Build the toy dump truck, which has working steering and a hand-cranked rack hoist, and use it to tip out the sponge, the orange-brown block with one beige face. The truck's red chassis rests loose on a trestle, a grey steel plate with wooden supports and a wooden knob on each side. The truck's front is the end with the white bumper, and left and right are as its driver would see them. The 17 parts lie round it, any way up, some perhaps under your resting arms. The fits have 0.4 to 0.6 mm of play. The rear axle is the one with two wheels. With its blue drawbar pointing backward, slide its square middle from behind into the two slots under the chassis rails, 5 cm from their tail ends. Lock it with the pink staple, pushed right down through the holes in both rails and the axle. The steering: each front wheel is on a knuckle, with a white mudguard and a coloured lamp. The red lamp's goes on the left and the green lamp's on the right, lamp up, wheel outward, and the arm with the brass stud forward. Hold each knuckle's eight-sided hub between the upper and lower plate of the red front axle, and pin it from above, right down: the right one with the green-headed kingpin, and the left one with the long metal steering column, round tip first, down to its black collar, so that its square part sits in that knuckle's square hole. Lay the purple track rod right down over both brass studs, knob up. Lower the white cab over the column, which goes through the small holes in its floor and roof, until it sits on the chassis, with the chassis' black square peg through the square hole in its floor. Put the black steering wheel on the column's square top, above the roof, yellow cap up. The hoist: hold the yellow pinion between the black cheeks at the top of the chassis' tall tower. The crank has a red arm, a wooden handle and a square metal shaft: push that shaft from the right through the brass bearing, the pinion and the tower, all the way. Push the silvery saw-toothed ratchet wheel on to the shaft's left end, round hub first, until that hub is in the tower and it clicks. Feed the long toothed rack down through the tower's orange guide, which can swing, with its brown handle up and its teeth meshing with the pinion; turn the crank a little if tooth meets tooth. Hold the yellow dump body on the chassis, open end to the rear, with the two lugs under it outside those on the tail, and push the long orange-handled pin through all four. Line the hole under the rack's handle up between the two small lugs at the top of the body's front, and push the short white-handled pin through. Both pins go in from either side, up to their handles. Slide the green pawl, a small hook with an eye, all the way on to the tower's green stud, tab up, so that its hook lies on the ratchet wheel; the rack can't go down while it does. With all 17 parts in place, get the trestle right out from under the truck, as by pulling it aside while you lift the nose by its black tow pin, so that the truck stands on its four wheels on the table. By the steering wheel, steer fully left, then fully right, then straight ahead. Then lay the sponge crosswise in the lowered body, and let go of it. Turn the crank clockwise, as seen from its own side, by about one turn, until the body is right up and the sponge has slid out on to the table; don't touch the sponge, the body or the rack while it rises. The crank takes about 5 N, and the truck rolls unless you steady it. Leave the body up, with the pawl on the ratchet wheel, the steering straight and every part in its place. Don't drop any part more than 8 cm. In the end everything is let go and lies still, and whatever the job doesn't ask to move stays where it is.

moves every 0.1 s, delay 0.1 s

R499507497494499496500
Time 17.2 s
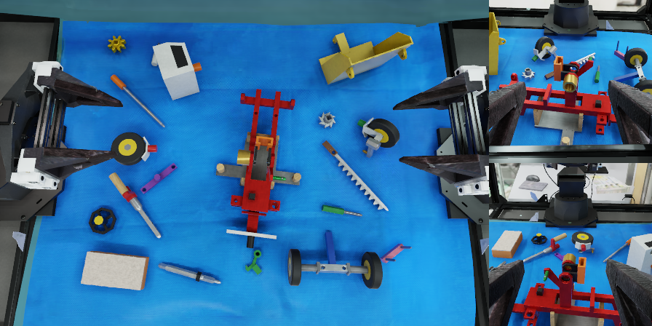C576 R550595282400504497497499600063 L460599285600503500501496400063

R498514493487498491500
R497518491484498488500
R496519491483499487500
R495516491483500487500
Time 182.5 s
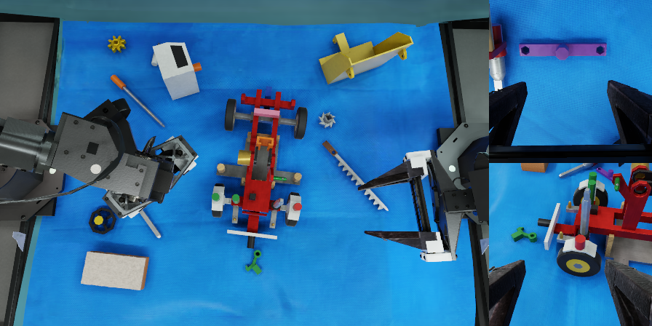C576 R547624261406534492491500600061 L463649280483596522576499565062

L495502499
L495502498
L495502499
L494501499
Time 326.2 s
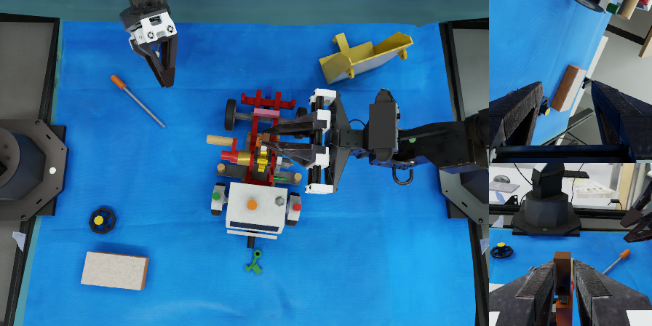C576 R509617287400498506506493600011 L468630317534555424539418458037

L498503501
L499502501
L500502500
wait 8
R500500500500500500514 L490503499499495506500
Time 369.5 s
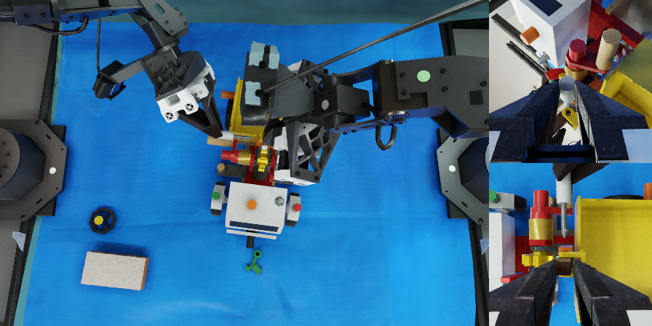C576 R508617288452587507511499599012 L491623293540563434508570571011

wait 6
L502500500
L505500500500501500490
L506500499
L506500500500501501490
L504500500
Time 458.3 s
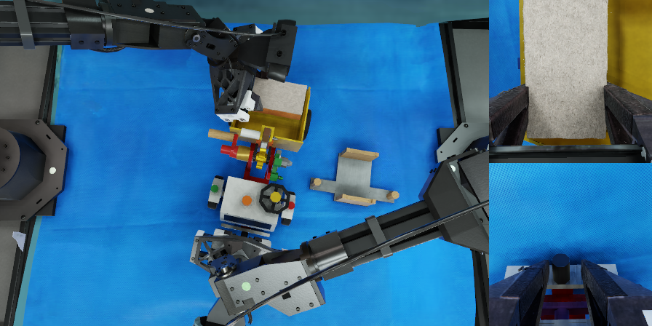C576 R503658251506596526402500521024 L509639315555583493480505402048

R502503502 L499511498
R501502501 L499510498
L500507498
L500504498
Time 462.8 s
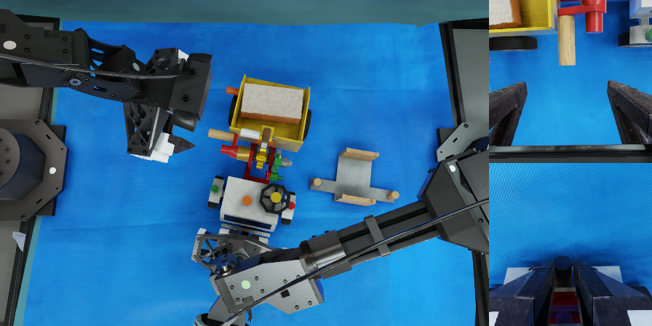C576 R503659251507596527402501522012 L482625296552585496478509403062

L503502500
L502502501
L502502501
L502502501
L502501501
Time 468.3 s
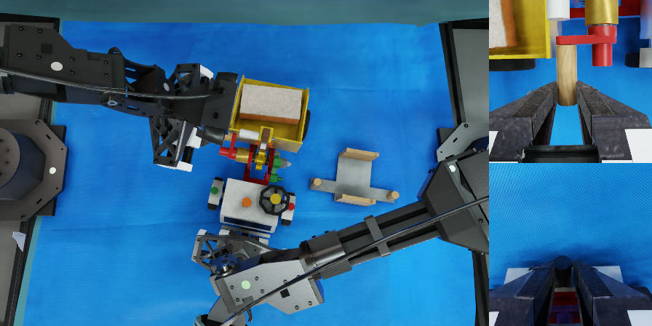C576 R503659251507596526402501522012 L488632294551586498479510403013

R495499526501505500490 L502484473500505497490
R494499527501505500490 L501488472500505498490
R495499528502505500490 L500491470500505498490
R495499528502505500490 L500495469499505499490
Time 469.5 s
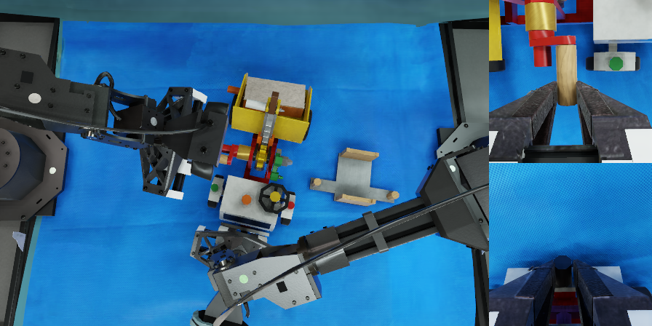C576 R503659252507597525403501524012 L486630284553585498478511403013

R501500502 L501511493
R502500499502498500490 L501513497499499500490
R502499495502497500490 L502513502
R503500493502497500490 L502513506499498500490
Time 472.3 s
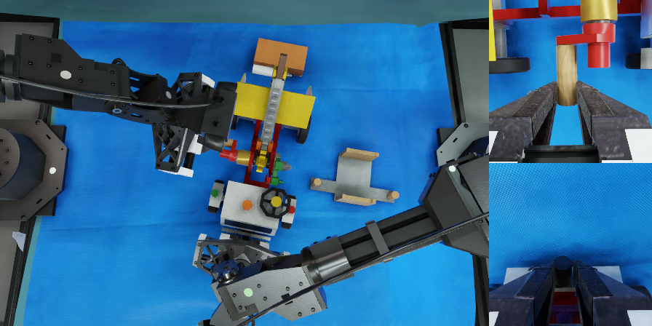C576 R504659249506596527402500520012 L488636293551586497478509403013

R499500508 L503496507
R499500508 L502496507
R499500507 L502496506
R499500508 L502496506
R499499507 L502496506
R499500507 L502496506
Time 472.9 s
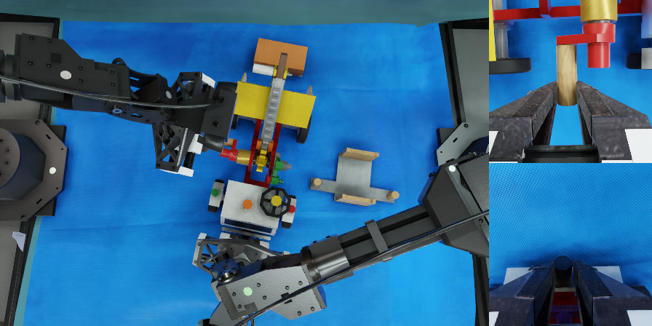C576 R504659250507596527402501521012 L488636294552586497478510403013

R498499506 L502496505
R499500505 L502496504
R499499502 L502497502
L501497501
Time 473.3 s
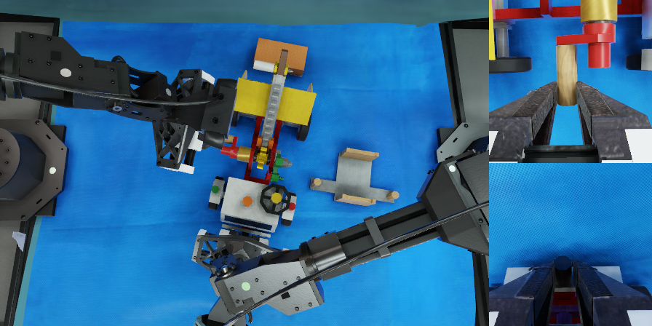C576 R504659251507596527402501521012 L488636295552585498479511403013

L501497500
hold
hold
hold
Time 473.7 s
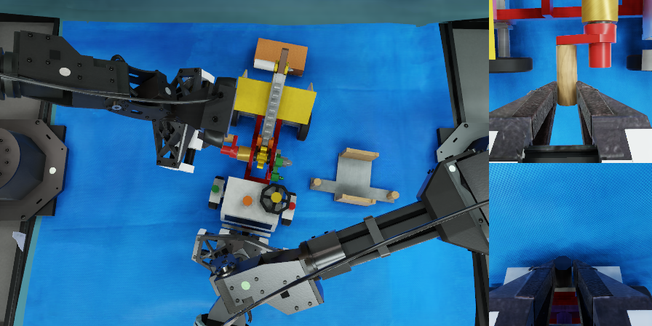C576 R504659251507596527402501522012 L488636295552585498479511403013

hold
hold
L501500500500501500522
L501500499500501500522
L500500499500501500517
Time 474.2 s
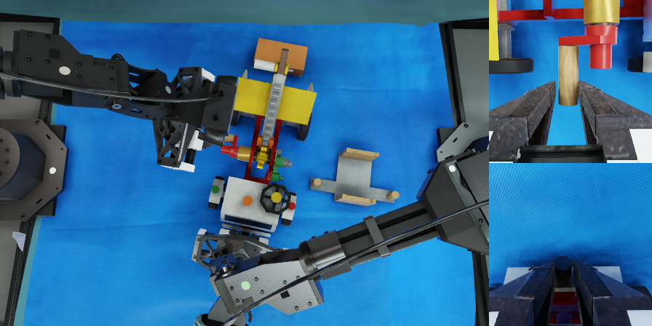C576 R504659251507596527402501522012 L489635295553585498480511403024

L498502499
L498503499
L498503499
L498503499
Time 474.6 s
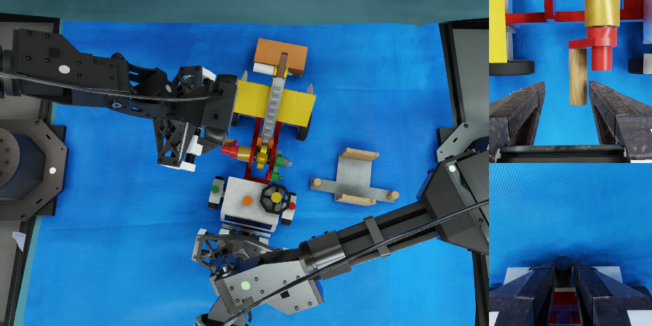C576 R504659251507596527402501522012 L489635295553585498480511403033

L498503499
L498503499
R500501500500500501514 L498502499
R500500500500500501514 L498502499
R500500500500500500511 L499502499
hold
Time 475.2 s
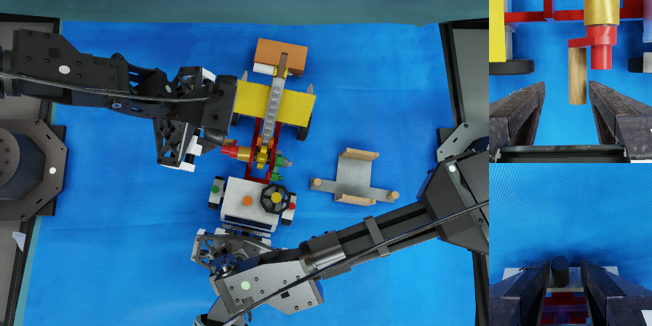C576 R503659251507596527402501521024 L489635295553585498479511403033

hold
hold
hold
L494489500
L487479501
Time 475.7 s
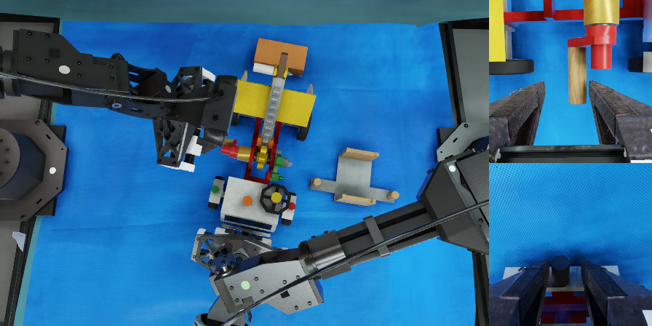C576 R503659251507596527402501522024 L488635295553585498479511403033

L484467501
L484462503
L487464504
R500489497 L490455504500498499500
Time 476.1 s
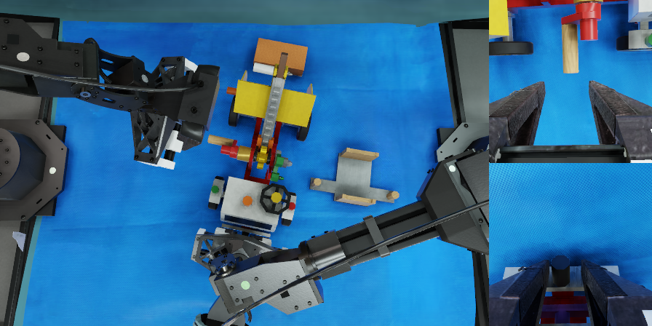C576 R503659251507596527402501522024 L482626294552586497477510403033

R499477493 L491446505
R498465490 L495459505
R498457489 L499478504
R498457488 L502492504
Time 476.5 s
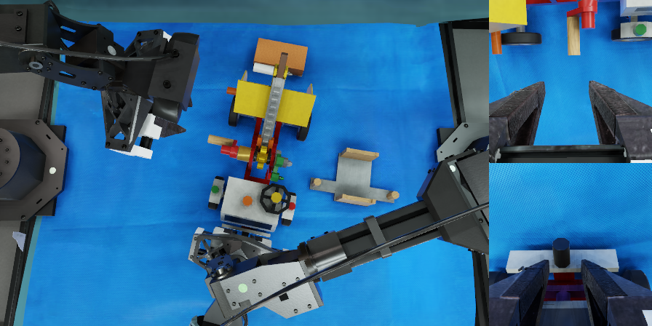C576 R503653251509595528403502523024 L479612294552586497478510403033

R499460489 L503494504
R499465490 L503494504
R500471491 L503494504
R500475491 L502496503
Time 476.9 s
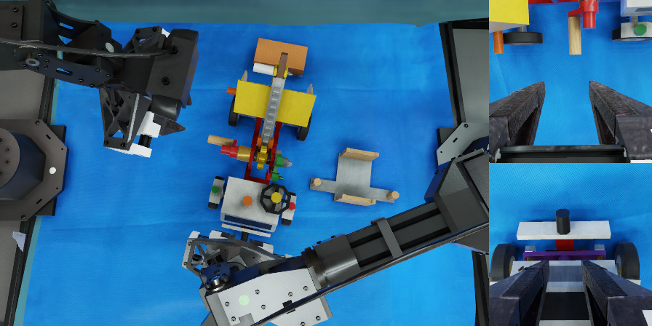C576 R503643250509595528403503523024 L479611295552586498478511403033

R500478492 L502498502
R499480492
R499482492
R500482493
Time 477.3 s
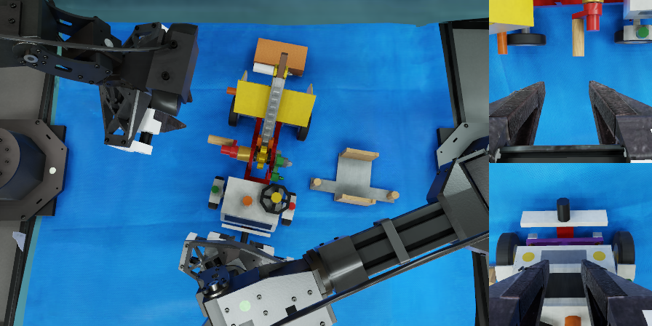C576 R503638249509596528403502523024 L479611295552585498479511403033

R500484493
R500484492
R500487493
R500491493
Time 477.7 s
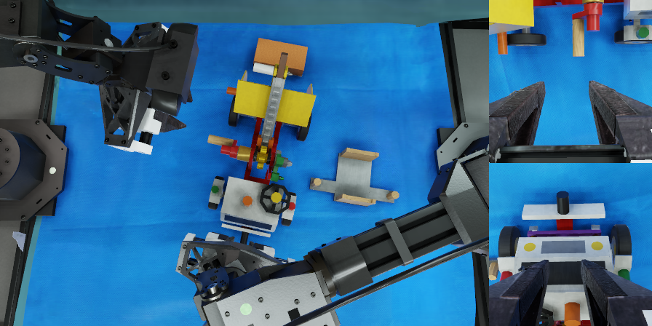C576 R502635249509596528403502523024 L480611295552585498479511403034

R500493494
R500493494
R500493494
R500493494
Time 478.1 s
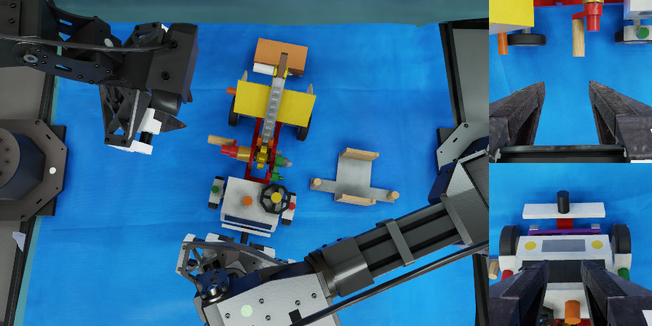C576 R502634248509596528403502523024 L480611295553585498479511403034

R500495495
R500495497
R500497499
R500498500
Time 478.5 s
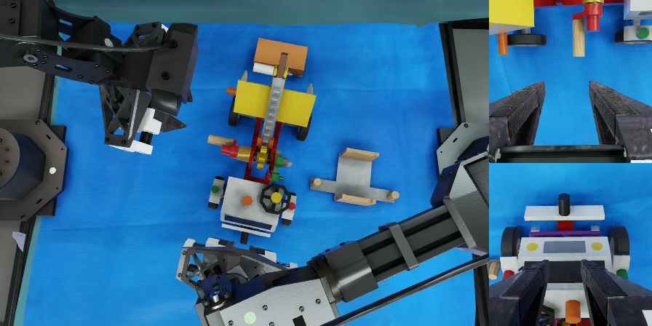C576 R503633247508596528402501522024 L480611295553585498479511403034

hold
hold
hold
hold
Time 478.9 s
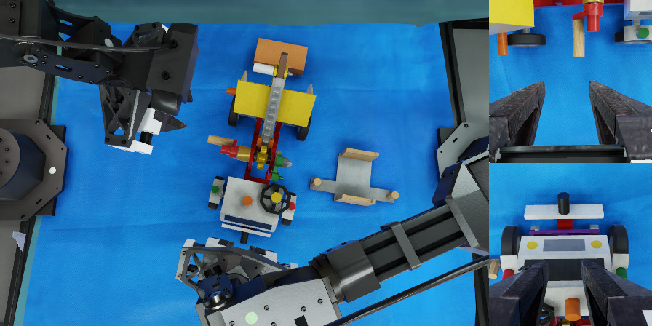C576 R503632247507596527402501522024 L480611295553585498479511403034

hold
hold
hold
hold
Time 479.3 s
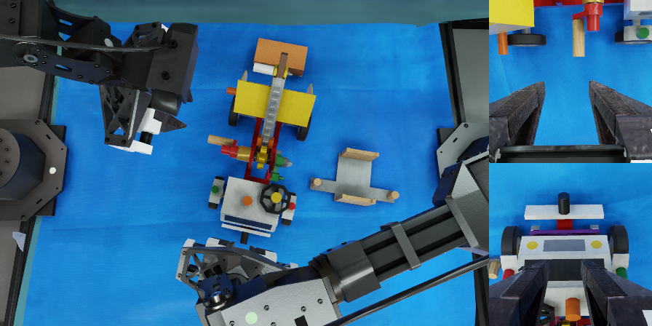C576 R503632247507596527402501522024 L480611295553585498479511403034

hold
hold
hold
hold
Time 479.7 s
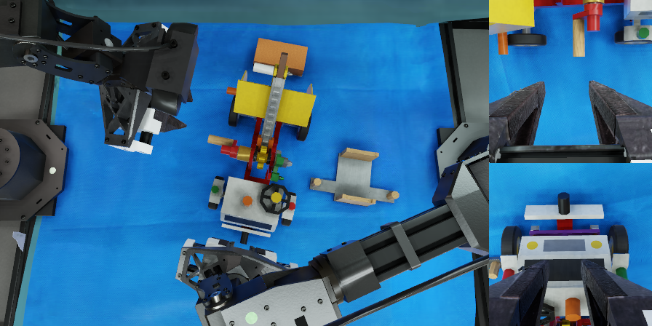C576 R503632247507596527402501522024 L480611295553585498479511403034

hold
hold
hold
hold
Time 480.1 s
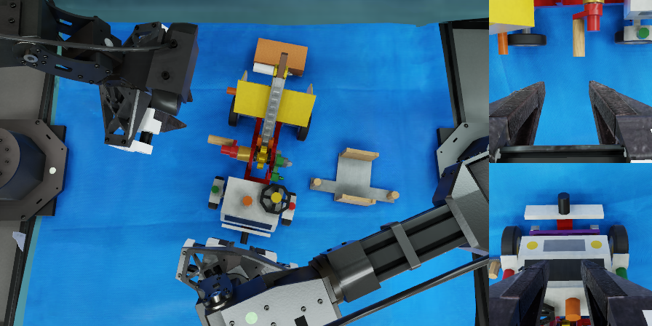C576 R503632247507596527402501522024 L480611295553585498479511403034

done
